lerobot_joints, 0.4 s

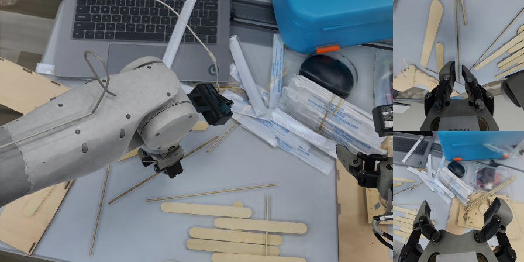R joints -99 -79 94 -128 -77 -5 66, 454 -235 144, 81 13 -58, 16 -99 0, 126. L joints 18 -73 9 -70 10 -3 -69, 451 88 36, 0 0 -100, -83 -56 0, 13. Camera 116 29 1023, 37 1 -93, 2 -100 0
{"right_j1.pos": -99.2, "right_j2.pos": -78.8, "right_j3.pos": 93.7, "right_j4.pos": -127.8, "right_j5.pos": -77.0, "right_j6.pos": -4.7, "right_j7.pos": 66.1, "right_grip.pos": 100, "left_j1.pos": 17.7, "left_j2.pos": -73.1, "left_j3.pos": 8.6, "left_j4.pos": -69.7, "left_j5.pos": 9.8, "left_j6.pos": -3.4, "left_j7.pos": -69.5, "left_grip.pos": 10}

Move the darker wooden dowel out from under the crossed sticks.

{"right_j1.pos": -99.2, "right_j2.pos": -78.8, "right_j3.pos": 93.7, "right_j4.pos": -127.8, "right_j5.pos": -77.0, "right_j6.pos": -4.7, "right_j7.pos": 66.1, "right_grip.pos": 100, "left_j1.pos": 19.9, "left_j2.pos": -74.7, "left_j3.pos": 9.7, "left_j4.pos": -66.3, "left_j5.pos": 11.0, "left_j6.pos": -4.5, "left_j7.pos": -67.2, "left_grip.pos": 10}
